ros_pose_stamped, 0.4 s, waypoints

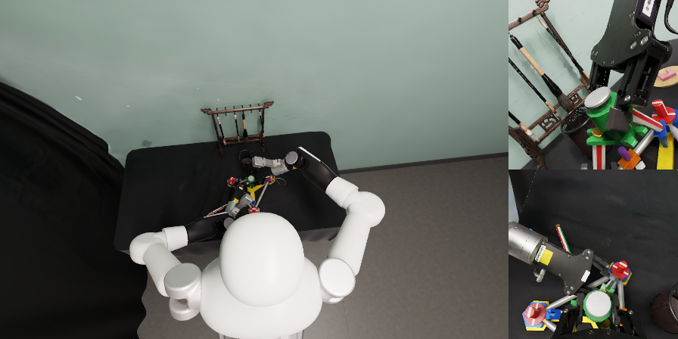R 481 8 168, -4 79 -61, 100 5 0, 34. L 498 60 92, 92 -32 -21, -39 -77 -51, 29. Camera 0 -2 1267, 44 0 -90, -5 -100 -2
right_pose: {position: {x: 0.4810, y: 0.0081, z: 0.1683}, orientation: {x: -0.618, y: -0.649, z: -0.307, w: 0.320}}
right_gripper: {position: 0.0337}
left_pose: {position: {x: 0.4983, y: 0.0600, z: 0.0920}, orientation: {x: -0.703, y: 0.334, z: -0.624, w: 0.067}}
left_gripper: {position: 0.0286}

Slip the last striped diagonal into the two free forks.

right_pose: {position: {x: 0.4809, y: 0.0083, z: 0.1685}, orientation: {x: -0.618, y: -0.649, z: -0.307, w: 0.320}}
right_gripper: {position: 0.0000}
left_pose: {position: {x: 0.4731, y: 0.0646, z: 0.1062}, orientation: {x: -0.704, y: 0.334, z: -0.623, w: 0.067}}
left_gripper: {position: 0.0296}
